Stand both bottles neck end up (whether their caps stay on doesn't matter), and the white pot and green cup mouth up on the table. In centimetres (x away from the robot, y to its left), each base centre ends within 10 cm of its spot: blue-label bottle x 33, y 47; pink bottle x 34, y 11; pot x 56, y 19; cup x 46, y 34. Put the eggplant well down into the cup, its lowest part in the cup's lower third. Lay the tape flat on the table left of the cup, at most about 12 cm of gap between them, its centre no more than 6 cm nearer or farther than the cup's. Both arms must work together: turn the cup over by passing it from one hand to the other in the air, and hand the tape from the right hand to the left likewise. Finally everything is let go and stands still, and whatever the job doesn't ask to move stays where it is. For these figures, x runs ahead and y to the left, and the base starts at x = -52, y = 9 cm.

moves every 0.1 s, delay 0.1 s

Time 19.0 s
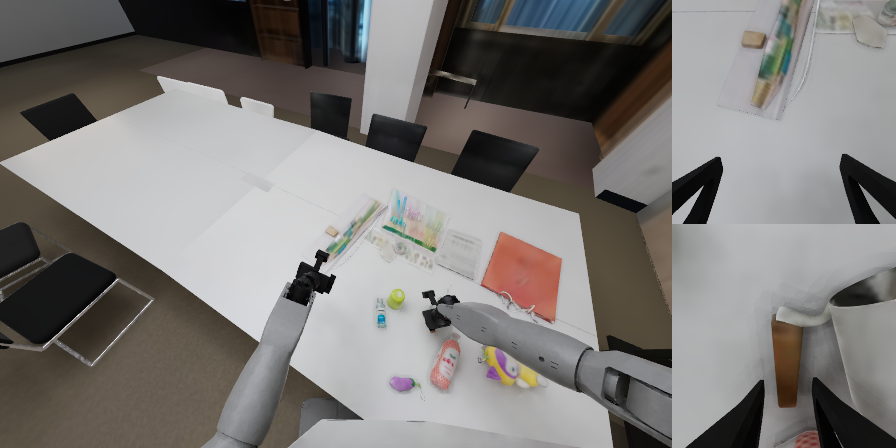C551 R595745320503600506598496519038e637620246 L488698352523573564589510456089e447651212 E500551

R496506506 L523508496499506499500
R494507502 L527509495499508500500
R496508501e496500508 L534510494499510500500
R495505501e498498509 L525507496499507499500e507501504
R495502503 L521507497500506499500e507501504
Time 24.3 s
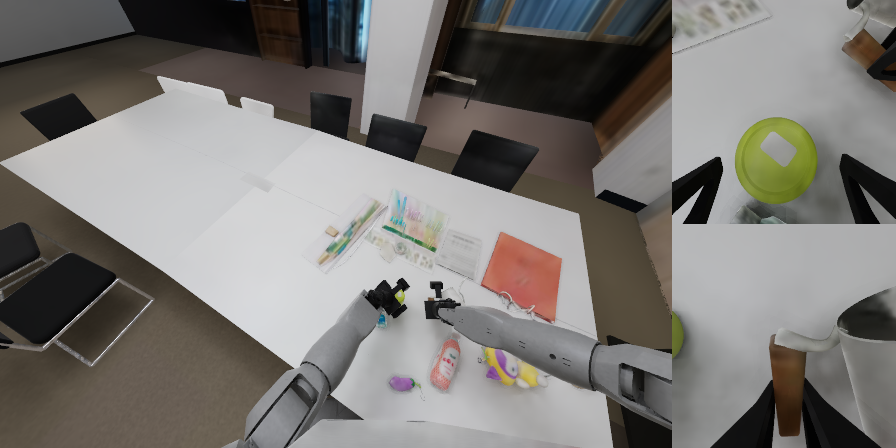C551 R597737332511591540599491494020e641615248 L563733342562571534549499413089e475647241 E500551

R502499515517510502490 L504507505e502496512
R500500514517509502490 L501503502500499501460e495498508
R501501513517508502490 L497501503500499501460
R501501513518508503490 L493502504500499501460
R500501514518508504490 L492504503500499501460
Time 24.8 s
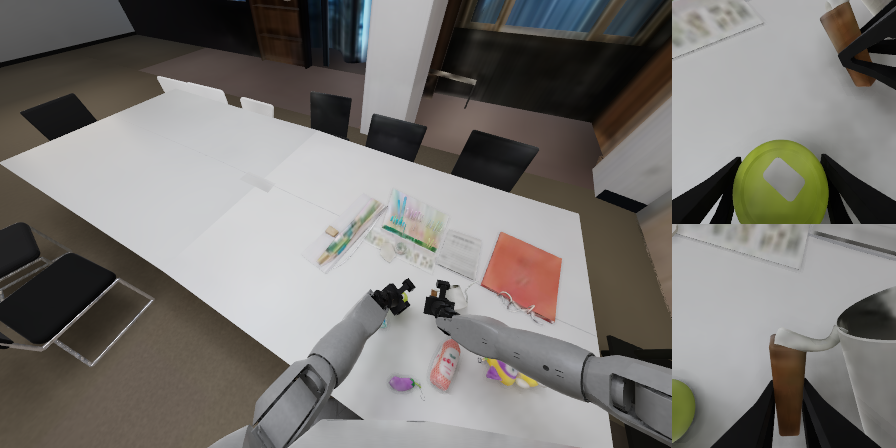C551 R600735341518575564597498475020e638619244 L568734342563570534548499412059e478645245 E500551

R500500514517507504490 L494503502500499500460
R499500514517507504490 L495503501500499501460
R499500515518506505490 L495498500
R499501514519505506490 L496492500e486502501
R499501513519504506490 L497483500e482503499
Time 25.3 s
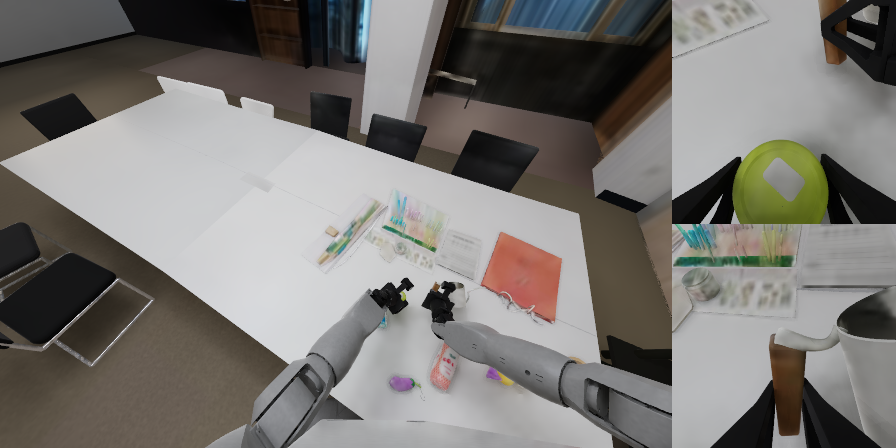C551 R602733350523552582592515465020e631626242 L566734343561571535549500413059e477646245 E500551

R500501512518504505490 L498479500
R498503506510503503490 L499484502
R496503507510502504490e474519491 L502488501
R497500512515502505490e465523490 L502489498
R500504504510503503490 L501492498
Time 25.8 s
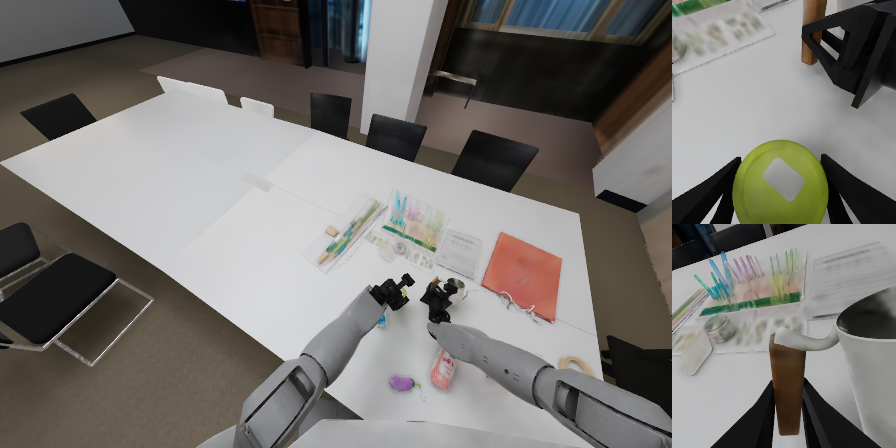C551 R604730358525530592588532466020e621634240 L566727344561571535550500413059e471647245 E500551

R492515495503501502490 L501496498
R491513498504499502490 L501500498
R497513500504500501490e473514496 L501502497e495500503
R497509500e475512495 L501501497e495500504
R495509499
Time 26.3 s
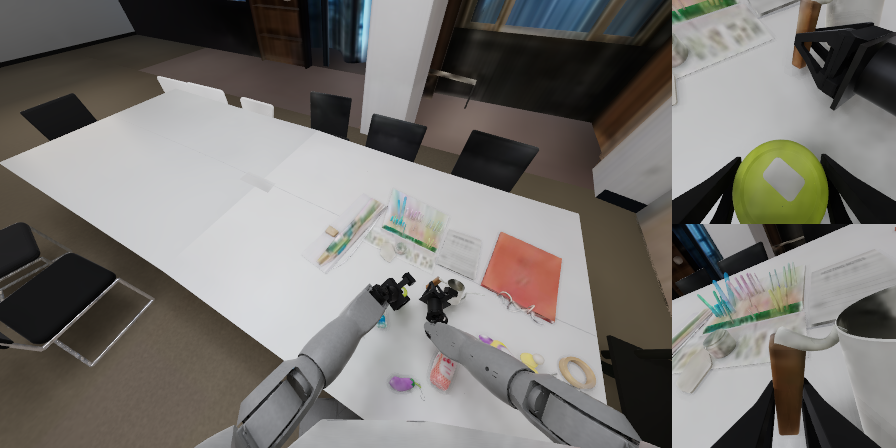C551 R605734359527522594586538467020e609640239 L566725343562571534549500413059e470647244 E500551

R493512497 L499499503
R494512497
R495508498 L502500500
R496502501e490505497
R497499503e492504497
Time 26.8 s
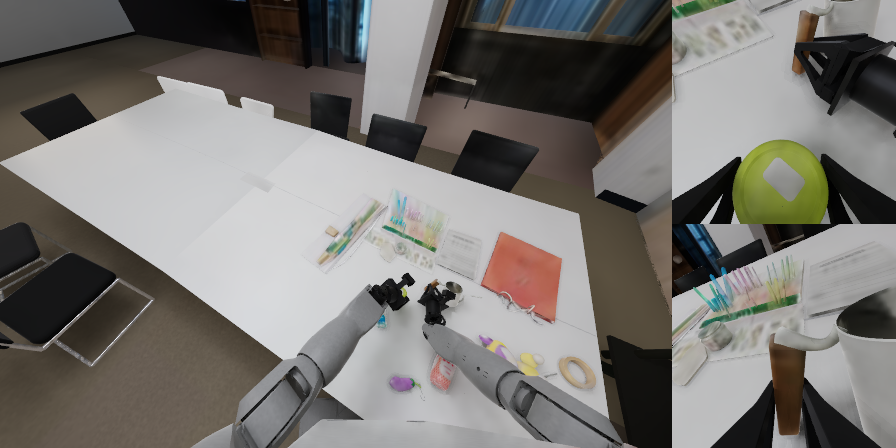C551 R604738359526522594586538467020e604642239 L566725343561571535549500413059e469647245 E500551

R496501499
R494503497
R494502498
R498501499
hold
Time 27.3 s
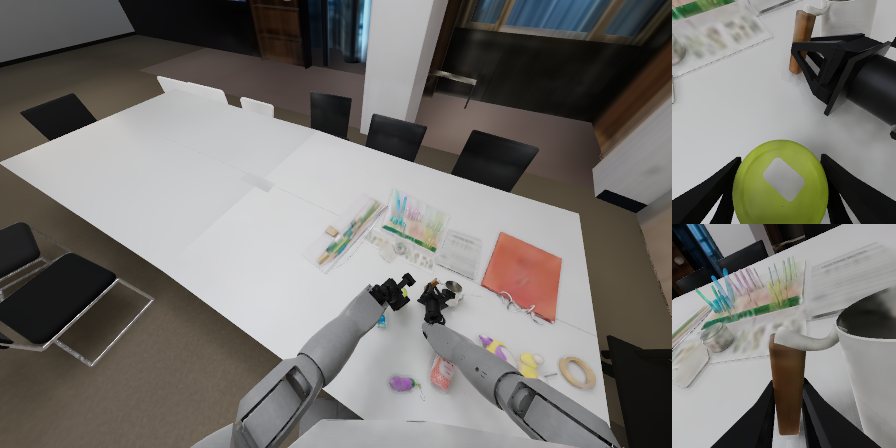C551 R603738358526522594587538467020e602643238 L566725343561571535549500413059e469647245 E500551

hold
hold
hold
hold
R500500500501500501539 L498498499499498498490
R500500500501500501539 L496496499498495496490
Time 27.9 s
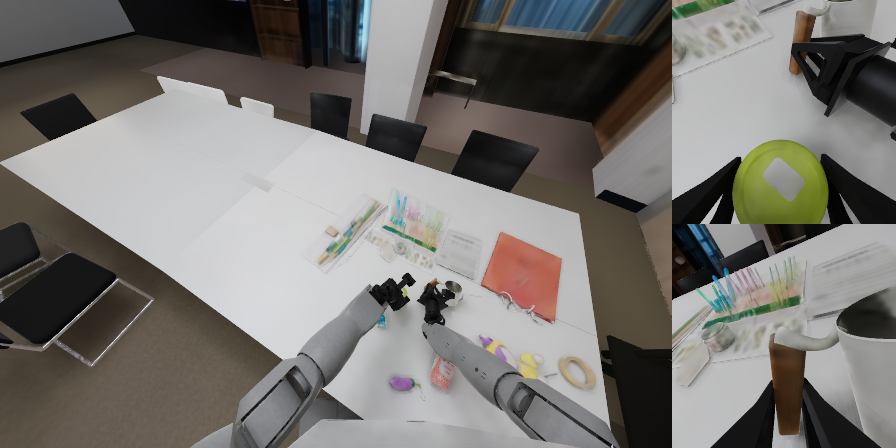C551 R603737359525521595587539468025e602643238 L566725343562571535550499413059e469647244 E500551

R500501499500501500533 L492493498497491492490
R499503498499501500513 L490493495495489489490
R499502494e496504490 L489495491494488488490
R497501490e497505485 L489495491494487487490
R494503479 L490495492494488486490
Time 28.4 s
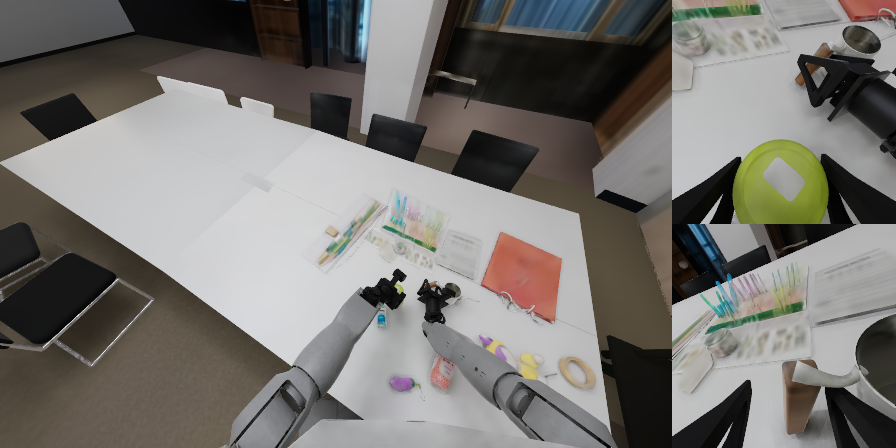C551 R604735360527519595586539468058e602644237 L561721344565564541563485424059e468649237 E500551

R491507468 L491496492494488486490
R492505466 L491497493494489486490
R498502467 L494496493494489485490e500503481
R501487475e515499466 L495496493494489485490e500502483
R501473482e520496463 L491496495494490485490
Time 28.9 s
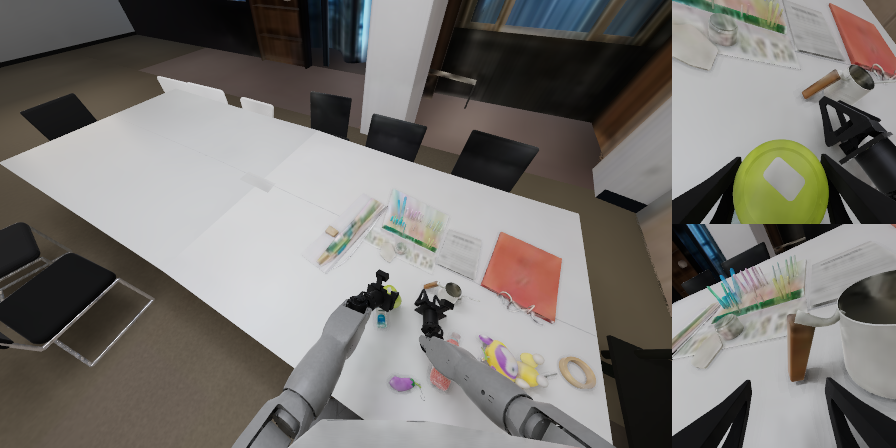C551 R598735347526520595586539468058e607644225 L555718342570551550571458443059e468651226 E500551

R497467486500498503500 L489497496494490485490
R496468487500495505500 L490498495493491484490
R500479493501496503500 L499497494496495490490
R496490493502494506500e504499481 L500496494496495490490
R491496492502491512500e497501479 L496494496495493486490e501501490
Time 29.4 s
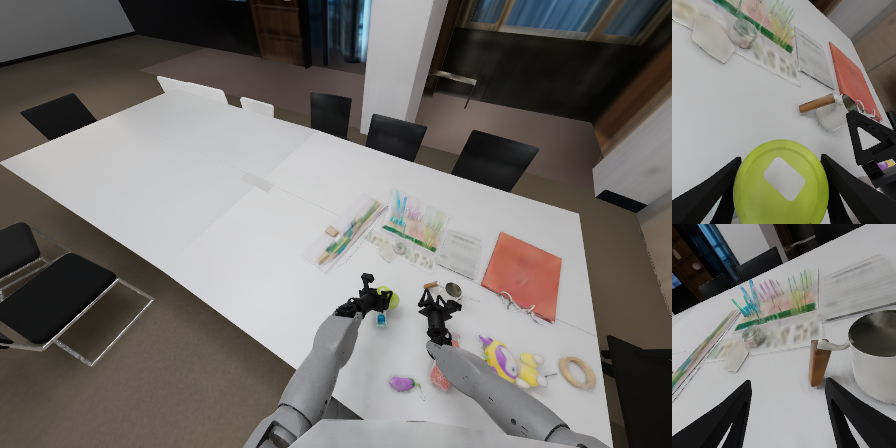C551 R596722344520519596586544474058e615641213 L548718342572542555568441457059e469651220 E500551

R481497488502489516506 L492494497494491483490e500501490
R476504483501488516506 L490497496494492484490
R481501485501488515507 L487499495493493484490
R484499489501488515505 L488499495493493483490
R485496491500488515507 L493498493493494483490
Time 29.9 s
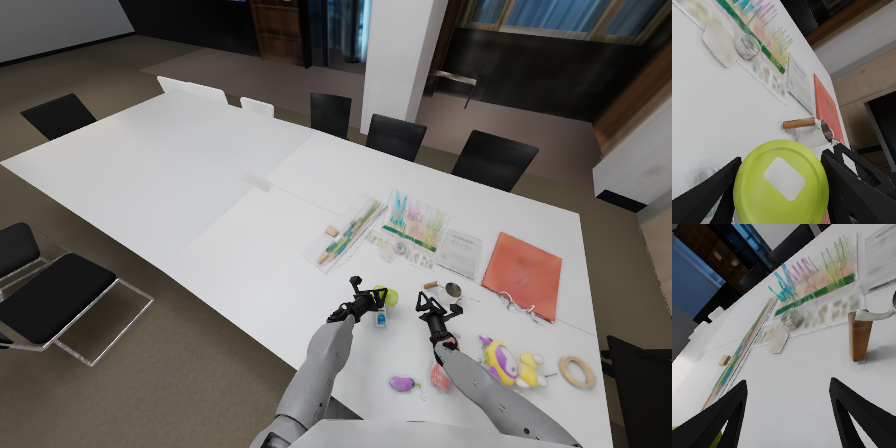C551 R585720339492516598572569494067e616640206 L541715342573527563552418475059e470651216 E500551

R487495492500488515505 L496496493493495482490e501500494
R487495491500488515507 L495496493493495482490e498500495
R486497491499488514505 L491498495493496483490
R485499490497487514507 L486500496493496483490
R486498490496487514505 L487499496493496483490
